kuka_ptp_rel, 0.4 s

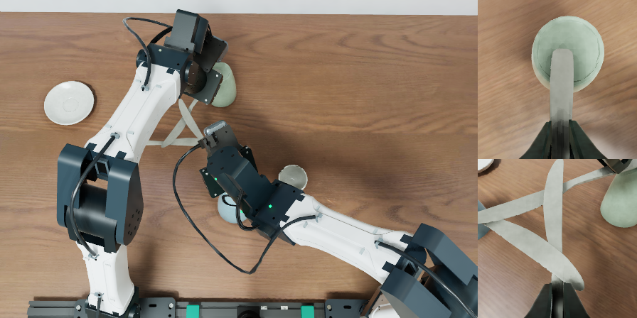R joints 53 95 53 5 16 15, 312 79 134, 68 43 -59, 51 -86 -4, 10. L joints -17 118 99 -46 5 10, 474 100 123, 38 -20 -91, -46 -89 0, 13. Camera 28 35 899, 34 -1 -94, 0 -100 1

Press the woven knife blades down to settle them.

R: PTP_REL {A1 -0.01, A2 0.18, A3 -0.41, A4 0.59, A5 -0.01, A6 0.01}
R: GRIP(0.0)
L: PTP_REL {A1 -0.16, A2 -0.18, A3 -0.55, A4 0.71, A5 0.01, A6 -0.07}
L: GRIP(0.0)
